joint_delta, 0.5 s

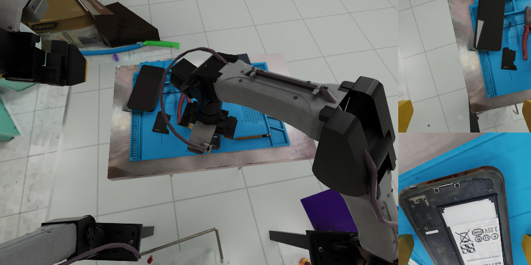R joints 50 138 115 -68 0 -115, 298 45 17, -2 -1 -100, 25 97 -1, 93. L joints 6 78 94 -82 5 9, 281 327 286, 42 -3 -91, -7 -100 1, 94. Camera 51 62 566, 40 1 -92, 3 -100 0

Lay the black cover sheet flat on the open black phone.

R497407490474508523501 L373539391586446384492
